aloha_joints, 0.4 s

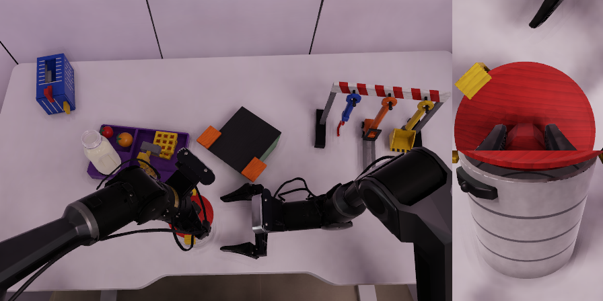R joints 29 127 -38 -61 -65 3, 219 24 47, 2 93 -36, 100 -2 0, 99. L joints -44 85 -50 2 43 -2, 222 97 130, 19 -20 -96, -71 -70 0, 20. Camera -6 7 850, 44 2 -90, -1 -100 -3
[-0.762, 1.482, -0.866, 0.038, 0.743, -0.027, 0.20, 0.504, 2.219, -0.660, -1.058, -1.128, 0.047, 0.99]

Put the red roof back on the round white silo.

[-0.760, 1.503, -0.836, 0.035, 0.698, -0.024, 0.00, 0.504, 2.219, -0.660, -1.058, -1.128, 0.047, 1.00]
